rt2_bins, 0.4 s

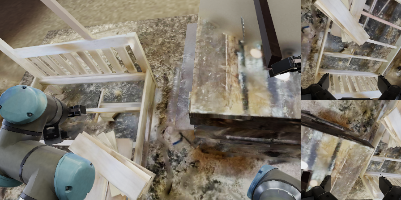R 380 -304 347, 43 26 -86, -11 96 24, 87. L 400 394 348, 47 30 -83, -13 95 27, 87. Camera 13 11 861, 58 13 -80, -10 -97 -23

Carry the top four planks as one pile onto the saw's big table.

0 129 139 112 139 128 133 1 133 132 113 141 127 133 0
